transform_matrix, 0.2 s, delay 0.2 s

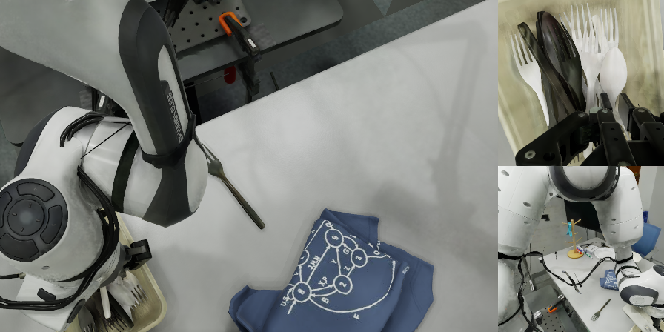R 446 -220 37, -2 -2 -100, 9 100 -2, 15. Camera 628 -82 808, -31 14 -94, 41 91 0
matrix: -0.996 0.090 -0.019 0.446 0.090 0.996 -0.023 -0.220 0.017 -0.025 -1.000 0.037; gripper: 0.015

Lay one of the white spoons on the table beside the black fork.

matrix: -0.995 0.095 -0.002 0.454 0.096 0.995 -0.004 -0.220 0.001 -0.004 -1.000 0.033; gripper: 0.016
